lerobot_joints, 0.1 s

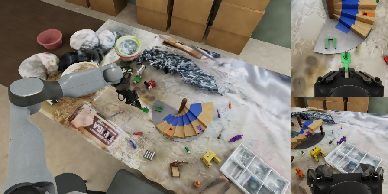R joints 41 -55 -66 123 56 -34 -50, 288 -465 230, 75 28 -60, 33 -94 -2, 89. L joints 150 42 -97 -73 -45 14 55, 556 200 58, 7 -50 -86, -99 -14 1, 10. Camera 135 -39 949, 47 23 -85, 44 -90 0
{"right_j1.pos": 41.0, "right_j2.pos": -55.5, "right_j3.pos": -66.0, "right_j4.pos": 122.8, "right_j5.pos": 55.5, "right_j6.pos": -33.7, "right_j7.pos": -50.1, "right_grip.pos": 100, "left_j1.pos": 149.6, "left_j2.pos": 41.9, "left_j3.pos": -97.5, "left_j4.pos": -72.6, "left_j5.pos": -44.7, "left_j6.pos": 14.2, "left_j7.pos": 55.0, "left_grip.pos": 11}

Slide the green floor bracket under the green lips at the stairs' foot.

{"right_j1.pos": 41.0, "right_j2.pos": -55.5, "right_j3.pos": -66.0, "right_j4.pos": 122.8, "right_j5.pos": 55.5, "right_j6.pos": -33.7, "right_j7.pos": -50.1, "right_grip.pos": 100, "left_j1.pos": 151.5, "left_j2.pos": 48.9, "left_j3.pos": -98.2, "left_j4.pos": -61.8, "left_j5.pos": -45.5, "left_j6.pos": 12.5, "left_j7.pos": 57.1, "left_grip.pos": 0}
